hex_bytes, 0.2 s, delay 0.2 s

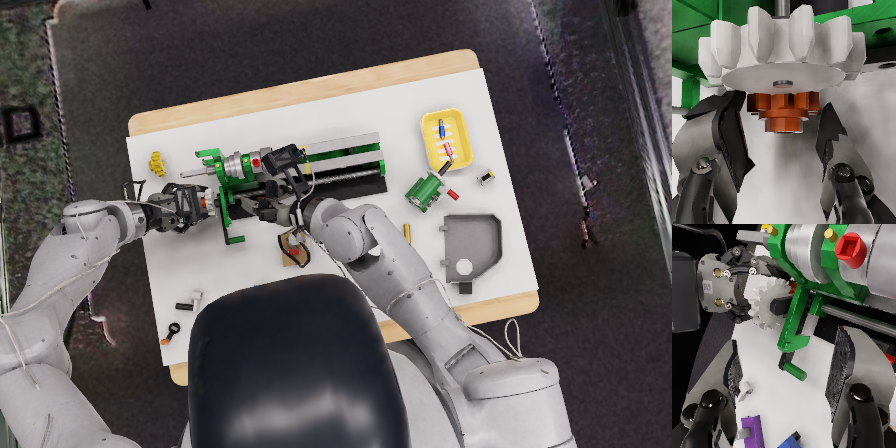R -147 1203 231, -76 54 35, 64 62 45, 58. L -270 1318 241, 72 61 33, 17 31 -94, 42. Camera 1361, 0 99 15, 100 0 0

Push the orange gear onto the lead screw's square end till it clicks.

8008008008008008008567FF803809800800800FFF
